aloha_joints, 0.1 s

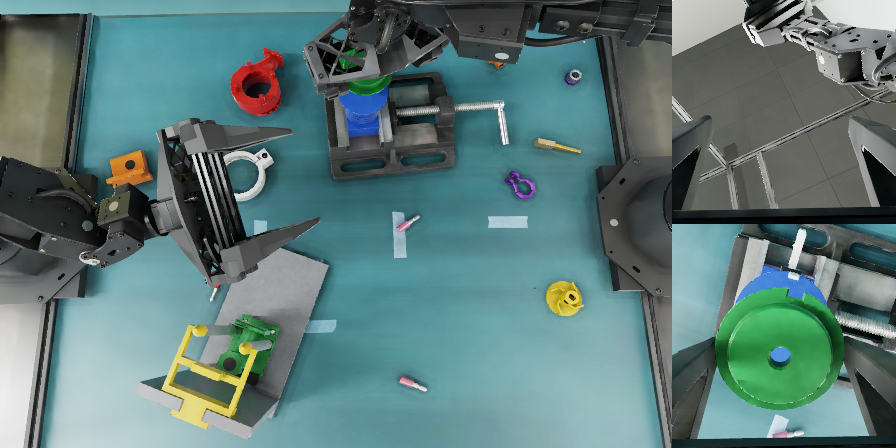R joints -16 17 -8 -13 74 56, 168 -27 172, 25 8 -96, 36 -93 1, 67. L joints -12 -7 55 -26 -67 -143, -10 46 287, 19 -95 25, 91 27 33, 77. Camera -142 2 673, 23 2 -97, -1 -100 -2
[-0.217, -0.114, 0.956, -0.449, -1.170, -2.498, 0.99, -0.274, 0.293, -0.137, -0.218, 1.299, 0.976, 0.86]

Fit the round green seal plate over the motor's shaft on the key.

[-0.217, -0.114, 0.956, -0.449, -1.170, -2.498, 1.00, -0.279, 0.298, -0.135, -0.217, 1.298, 0.984, 0.73]
